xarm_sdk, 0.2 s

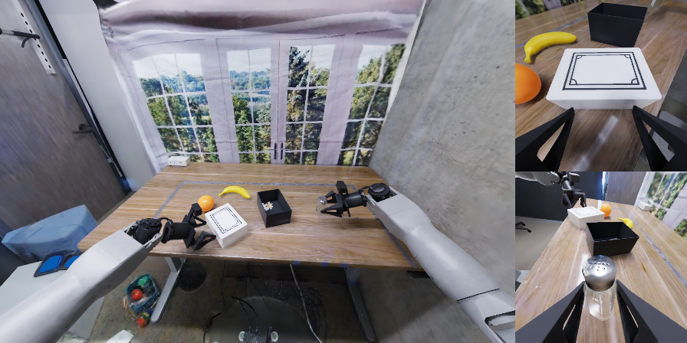R 671 -212 96, 14 90 -41, 99 -9 14, 46. L 593 256 45, 49 -67 -56, -80 -60 1, 89. Base. Camera 153 62 574, 86 0 -51, 0 -100 0
right.set_servo_cartesian([671.3, -212.3, 96.5, 161.9, -64.2, 101.2])
right.set_gripper_position(438)
left.set_servo_cartesian([593.3, 256.2, 45.0, 178.9, -55.9, -52.1])
left.set_gripper_position(844)
base.move(0.0, 0.0, 0.0)

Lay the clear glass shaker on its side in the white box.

right.set_servo_cartesian([673.3, -203.1, 115.0, 158.8, -58.1, 109.4])
right.set_gripper_position(371)
left.set_servo_cartesian([593.3, 256.2, 44.9, 179.0, -55.9, -52.2])
left.set_gripper_position(842)
